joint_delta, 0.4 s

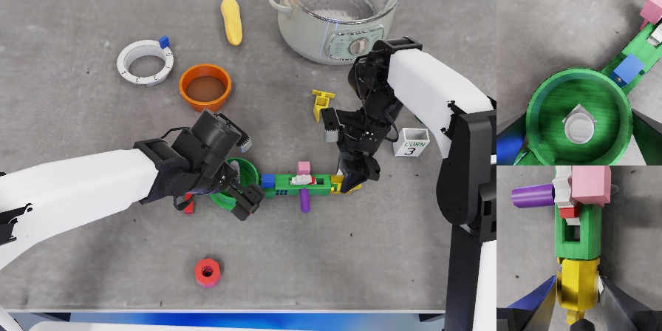R joints 13 130 104 -84 -19 -80, 333 -175 28, -42 23 -88, 90 2 -43, 34. L joints -42 100 62 -19 -1 2, 319 24 49, 37 -34 -86, -67 -74 0, 84. Camera 4 -1 706, 46 0 -89, 3 -100 2

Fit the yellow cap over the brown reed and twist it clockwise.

R499504505495498497513 L501500500500501501460
